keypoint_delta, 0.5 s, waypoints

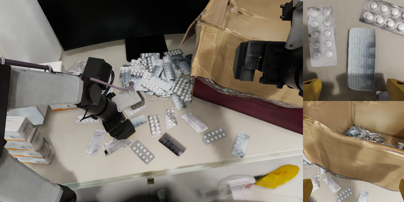R 210 264 300, 10 55 83, 99 1 -12, 94. L -109 547 368, 35 90 24, 49 5 -87, 72. Camera 573, -4 78 63, 100 5 0

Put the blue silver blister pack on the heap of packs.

L504518502499496486508507481
